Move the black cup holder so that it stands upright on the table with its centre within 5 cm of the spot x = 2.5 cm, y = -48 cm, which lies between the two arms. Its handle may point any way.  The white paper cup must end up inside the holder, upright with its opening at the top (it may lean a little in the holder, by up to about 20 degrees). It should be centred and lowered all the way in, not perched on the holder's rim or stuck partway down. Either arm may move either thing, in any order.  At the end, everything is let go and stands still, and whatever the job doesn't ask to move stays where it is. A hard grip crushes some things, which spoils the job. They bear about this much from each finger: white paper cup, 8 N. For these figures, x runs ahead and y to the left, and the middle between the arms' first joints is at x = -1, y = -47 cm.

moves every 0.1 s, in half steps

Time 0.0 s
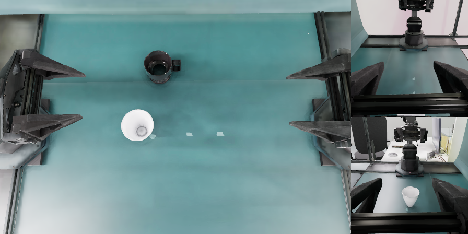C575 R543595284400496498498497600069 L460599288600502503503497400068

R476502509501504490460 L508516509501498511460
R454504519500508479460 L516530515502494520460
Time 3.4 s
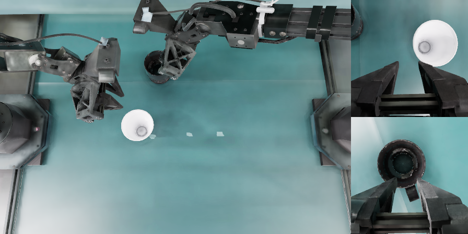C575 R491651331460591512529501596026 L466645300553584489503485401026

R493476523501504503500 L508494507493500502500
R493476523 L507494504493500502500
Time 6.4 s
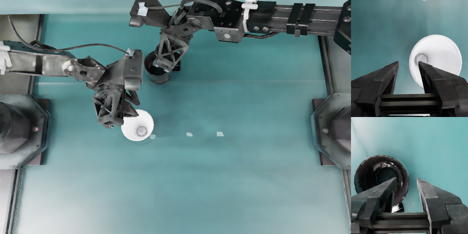C575 R488657339459590513532501595026 L474654298551584483501480402026

R497532501 L507520490
R497528501 L502516492
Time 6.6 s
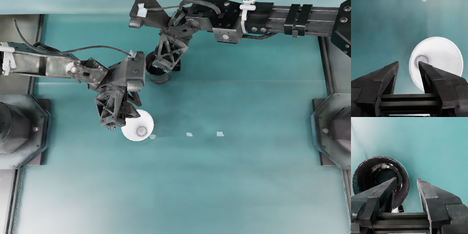C575 R487658339459590513532501595026 L475655297551584483501480402026

R500524500 L500510492
R500520500 L498508493
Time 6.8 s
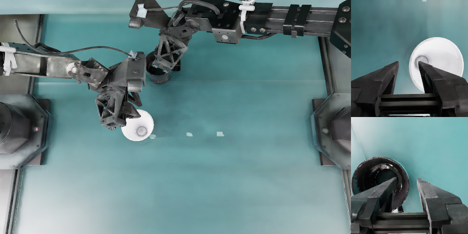C575 R487658339459590513532501595026 L475655297551584483501480402026

R502518501 L498508493
R503520499 L498508493
R503520499 L498508493
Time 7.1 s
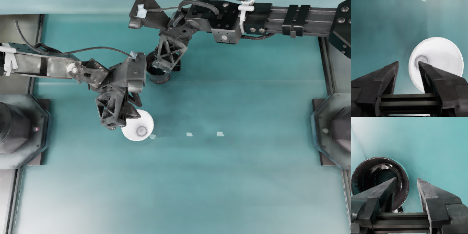C575 R487659339460591513532500595026 L475656297551584483501480402026

R503516499 L499506496
R501510498 L499504497
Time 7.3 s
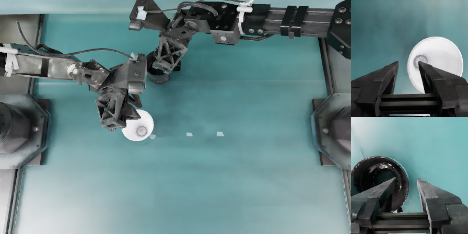C575 R488660339460591513532500595026 L475656297550585483500480402026

R502506501
hold
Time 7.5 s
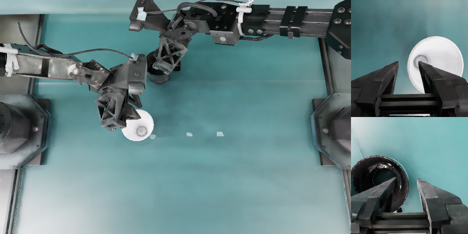C575 R488661339461591513531500595026 L475656297550585482500480402026

hold
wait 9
R500500500500500500474 L500500500500500500479
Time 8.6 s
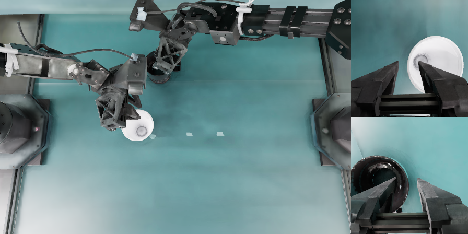C575 R488661339461591513531500595020 L475656297550585482500480402021

R499500502500502500474 L498502499500500500479
R500500500500500500487 L500500500500500500489
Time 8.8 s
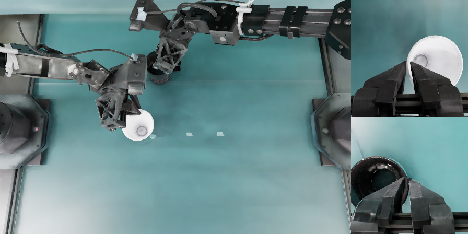C575 R488661339461591513531500595003 L475656297550585482500480402002

hold
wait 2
R506478494500498500498 L500494500
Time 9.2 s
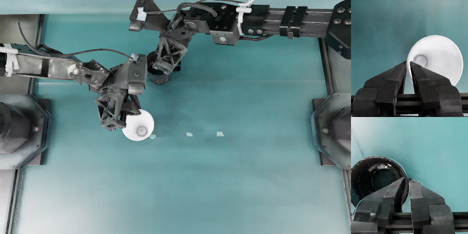C575 R488661339461591513531500595003 L475656297550585482500480402002

R514460490498494499498 L500488500
R532450472500490500498 L500480500
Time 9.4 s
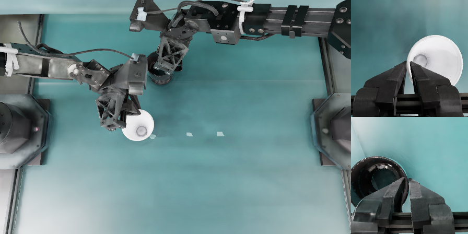C575 R489659338462592512529500596003 L475656296549585482499480402002

R546446453501490503498 L500472500
R550454446499490502498 L502470501
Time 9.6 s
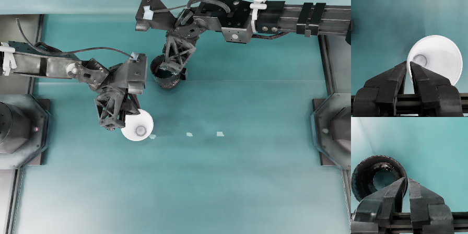C575 R493655335461591511527500596003 L475654296549585482499480402002

R545468434499488502499 L501468503
R542478425499486502499 L502464501
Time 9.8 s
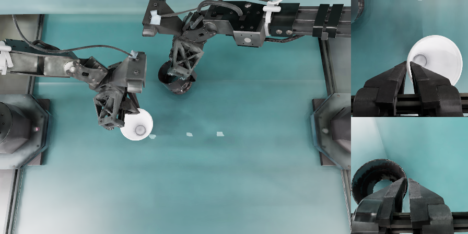C575 R496653332461591510525500597002 L475653296549585482499480402002

R539480420501486503499 L502462501
R534488416500486500499 L504458501
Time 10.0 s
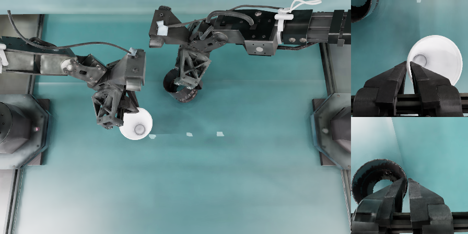C575 R500651324460591508520500598002 L475650296549585482499480402002

R530492415500488500499 L501456503
R527496418500488500499 L501454503
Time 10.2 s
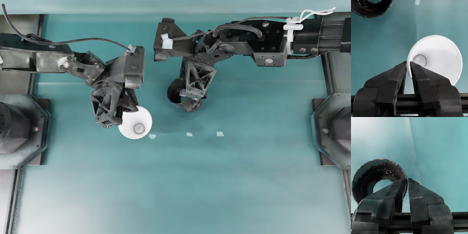C575 R502651316459591506516500599002 L475647296549585482499480402002

R520504422500490500499 L501454503
R510508432500490500499 L501456503
